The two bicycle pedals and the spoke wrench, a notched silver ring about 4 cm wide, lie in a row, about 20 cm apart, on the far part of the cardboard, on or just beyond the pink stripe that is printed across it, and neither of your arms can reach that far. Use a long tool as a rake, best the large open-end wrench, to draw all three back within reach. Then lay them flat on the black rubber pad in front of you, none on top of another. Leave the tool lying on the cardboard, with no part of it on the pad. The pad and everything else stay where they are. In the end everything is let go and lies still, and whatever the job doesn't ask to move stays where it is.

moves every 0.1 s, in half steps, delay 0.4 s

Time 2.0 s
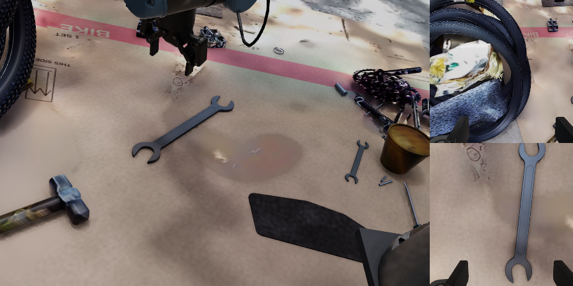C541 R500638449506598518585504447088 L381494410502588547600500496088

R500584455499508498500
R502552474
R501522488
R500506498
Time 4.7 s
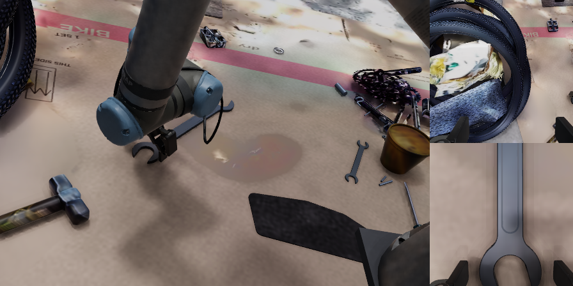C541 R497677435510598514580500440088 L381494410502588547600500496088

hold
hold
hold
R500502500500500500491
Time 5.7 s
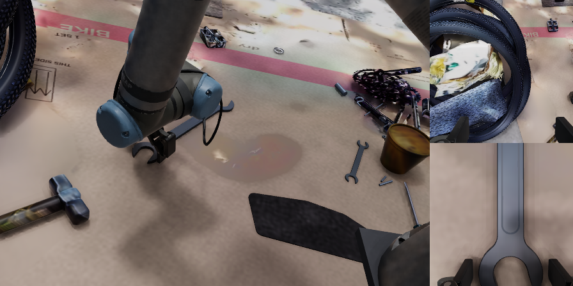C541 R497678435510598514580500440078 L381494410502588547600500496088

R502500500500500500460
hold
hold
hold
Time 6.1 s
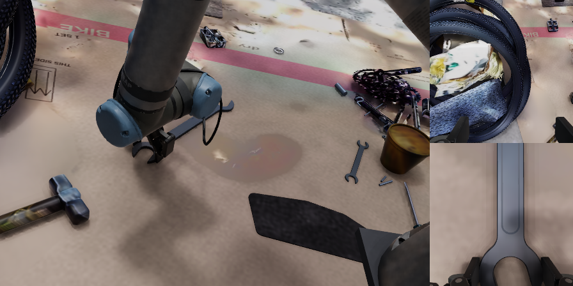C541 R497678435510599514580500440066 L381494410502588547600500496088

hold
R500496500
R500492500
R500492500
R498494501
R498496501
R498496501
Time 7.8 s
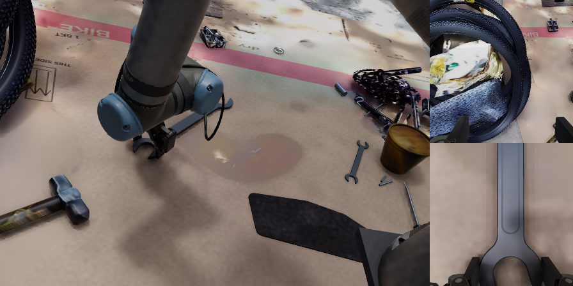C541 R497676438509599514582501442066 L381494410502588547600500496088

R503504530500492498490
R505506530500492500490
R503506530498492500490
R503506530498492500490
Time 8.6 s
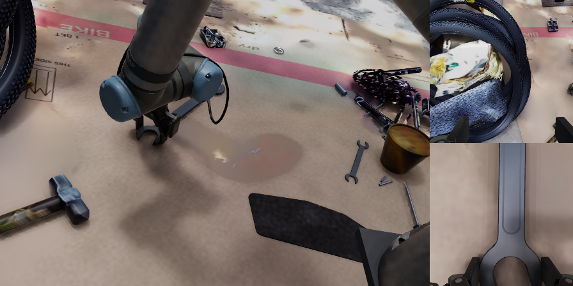C541 R497676450508599514587500451066 L381494410502588547600500496088

R503506530498492500490
R503506530498492500490
R503506530500492500490
R503504530500492500490
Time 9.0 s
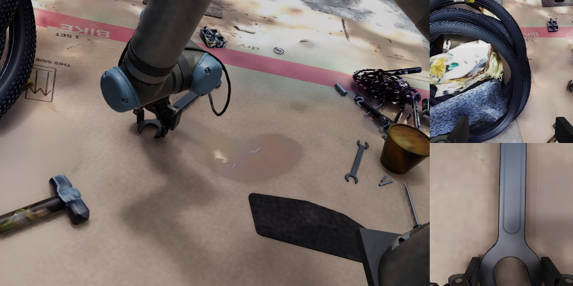C541 R497676456507599515590501456066 L381494410502588547600500496088

R503504530500492498490
R503504530499492498490
R504506528498492500490
R503506530498492500490
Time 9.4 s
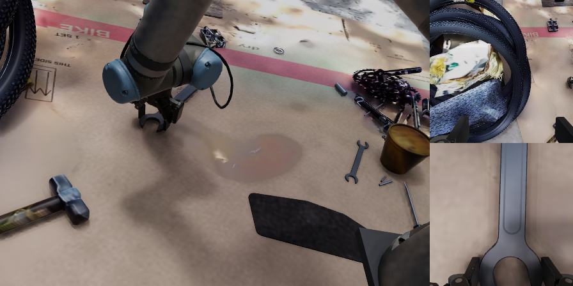C541 R497676461506599515592501460066 L381494410502588547600500496088

R503506530500492500490
R501504529500494500490
R503504530500494500490
R503506530498494500490
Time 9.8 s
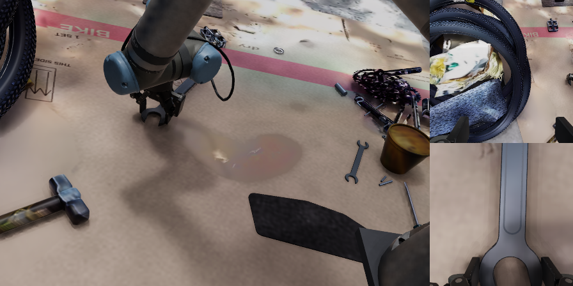C541 R498676467505599515594500465066 L381494410502588547600500496088

R503506530498492500490
R502506527500492500490
R502504527500492500490
R503506530500494498490
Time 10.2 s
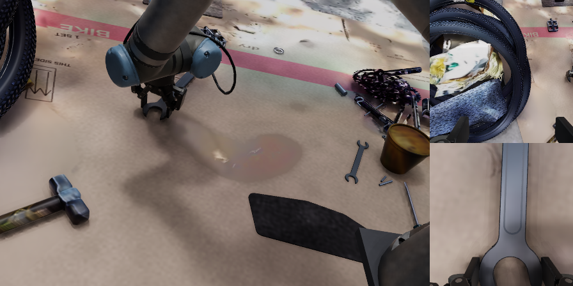C541 R498676473505599516595500468066 L381494410502588547600500496088

R503504531498494500490
R503506530498494500490
R503506530498492500490
R504506528500492500490
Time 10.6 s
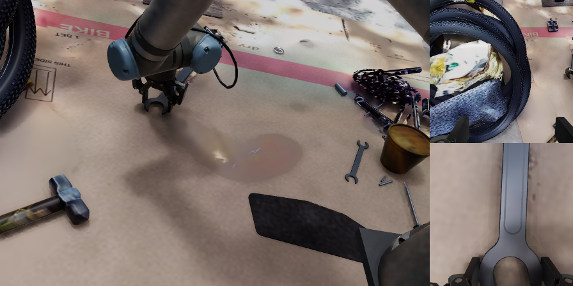C541 R498676479504599516596500473066 L381494410502588547600500496088

R503506530500494500490
R504506528500494500490
R501506529498494500490
R502506527498494500490
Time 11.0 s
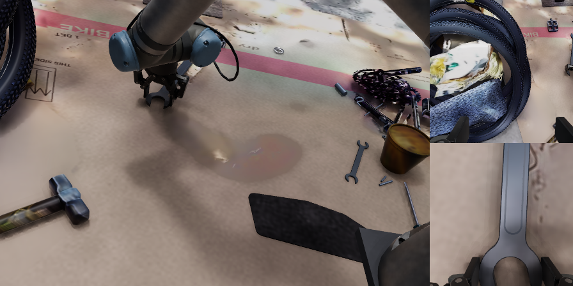C541 R498676485504599516597500477066 L381494410502588547600500496088

R501506529500494500490
R503506530500494498490
R503506530500494498490
R503504530498494500490
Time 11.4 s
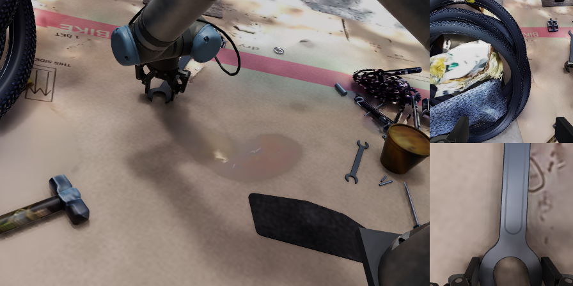C541 R498676491503599516598500481066 L381494410502588547600500496088

R504506528498494500490
R503506530498494500490
R501508529500494500490
R503506530500494500490
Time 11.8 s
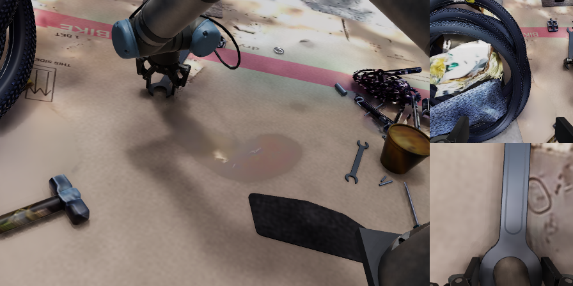C541 R498676497503599516599500484066 L381494410502588547600500496088

R502506527500494500490
R504506528
R501506529498494500490
R503506530498494500490
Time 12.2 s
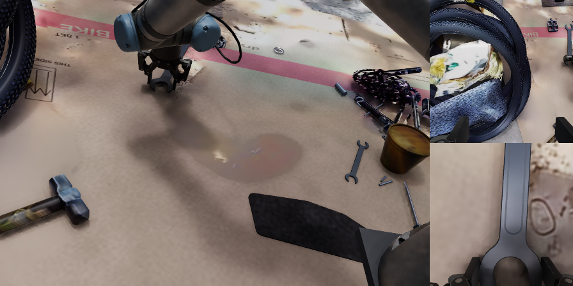C541 R498676502502599516599500488066 L381494410502588547600500496088

R501506529500494500490
R502506527500496500490
R502506527500496500490
R504506517
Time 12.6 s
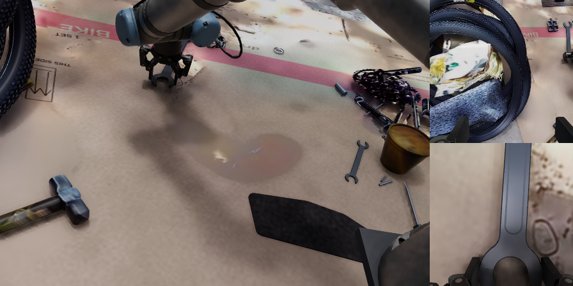C541 R498676508501599516600500491066 L381494410502588547600500496088

R503508513498496500490
R503506515
R502506517498496500490
R503506515
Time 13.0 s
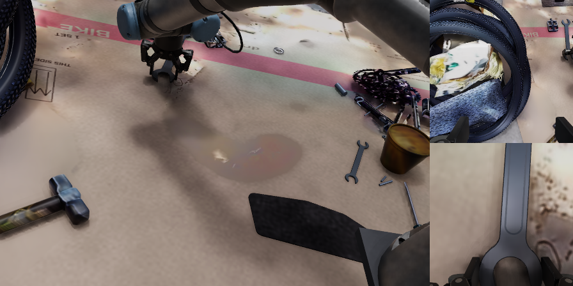C541 R499676514501599517600500494066 L381494410502588547600500496088

R503508513500496500490
R501508515
R501506513
R501506506
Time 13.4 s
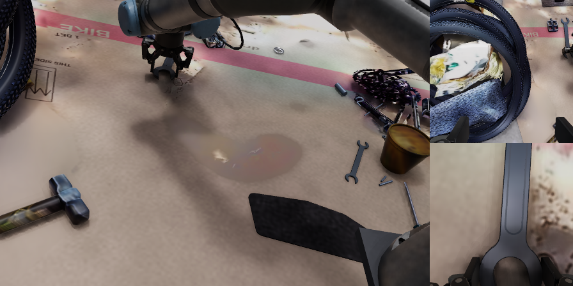C541 R499676517501599516600500496066 L381494410502588547600500496088

R503506505
R503508505498498500490
R503508507
R503506507
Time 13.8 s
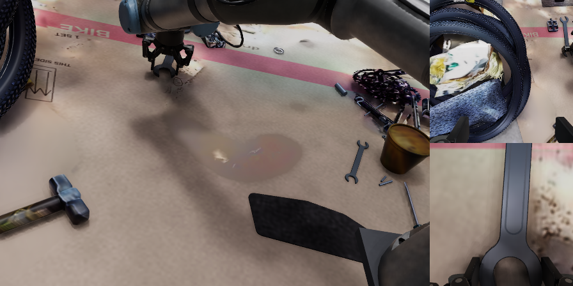C541 R499676520500599517600500497066 L381494410502588547600500496088

R503506505
R503506505500498500490
R501508502
R501506502
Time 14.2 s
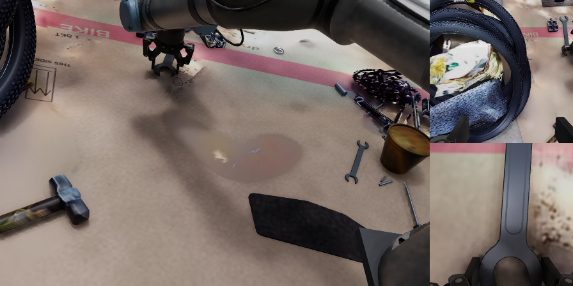C541 R499676521500599516600500497066 L381494410502588547600500496088

R501506502
R501506502
R501508502
R501506502
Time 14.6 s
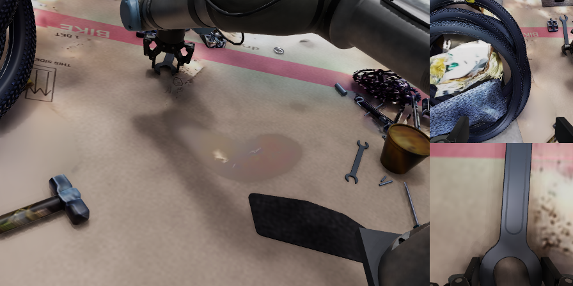C541 R499676522500599516600500498066 L381494410502588547600500496088

R503506503498498500490
R503506503
R501508502
R501508502
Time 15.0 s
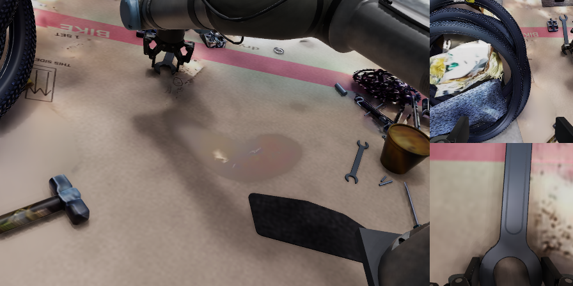C541 R499676523500599516600500498066 L381494410502588547600500496088

R501508502
R501506502
R502506499
R502506499
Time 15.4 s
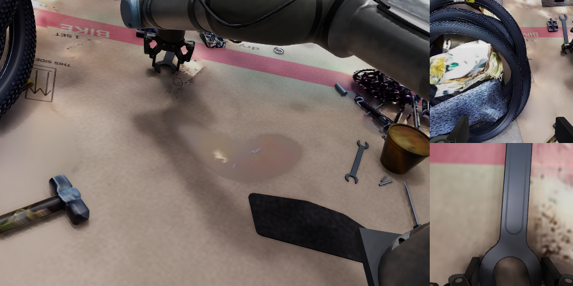C541 R499676524500599516600500499066 L381494410502588547600500496088

R503506497
hold
R501506496
hold
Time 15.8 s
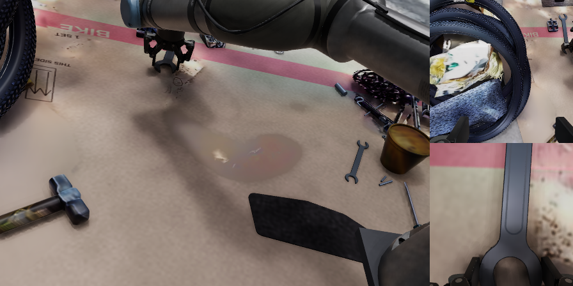C541 R499676524500599516600500499066 L381494410502588547600500496088

hold
R500502502500494500490
R497502505500488500490
R496502507500484500490
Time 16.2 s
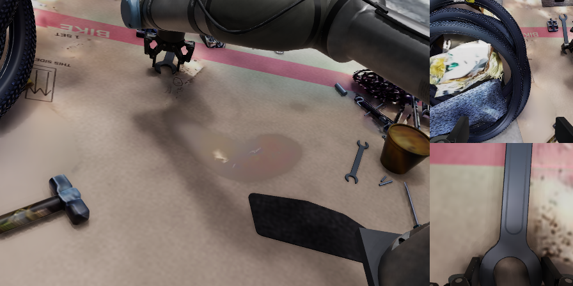C541 R499676525500599516600500499066 L381494410502588547600500496088

R494502507500484500490
R499502498500486500490
R499502487500486500490
R502498484500484500490
R500492490502482500490
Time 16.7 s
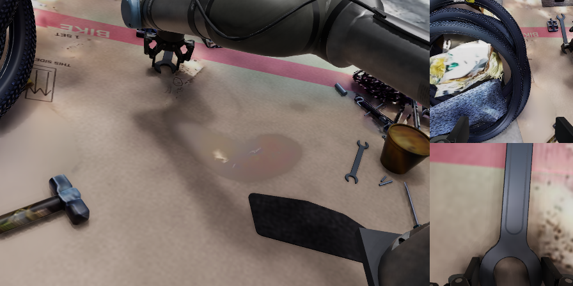C541 R498677526499599516600500507066 L381494410502588547600500496088

R503492497502478500490
R508492502502476500490
R511492507500474500490
R511494507500474500490
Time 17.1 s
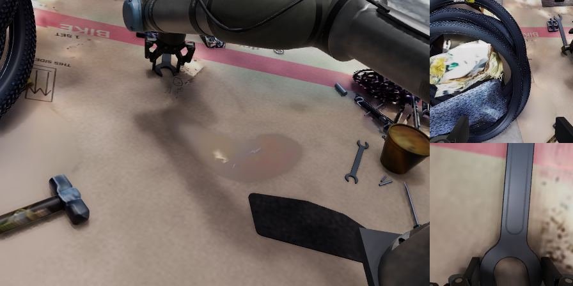C541 R499678523497599515598500517066 L381494410502588547600500496088

R511494507500474500490
R511500505500472500490
R511500505500472500490
R509498506500472500490
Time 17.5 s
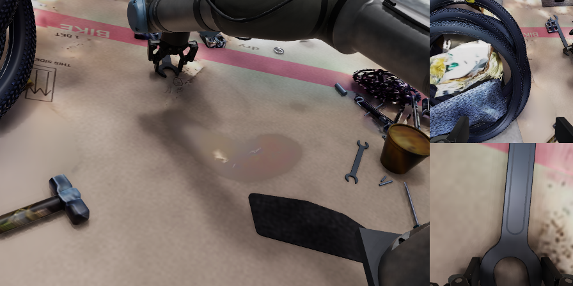C541 R501677524495599515595500532066 L381494410502588547600500496088

R511500505500474500490
R511502505500474500490
R511502505500474500490
R511502507500474500490
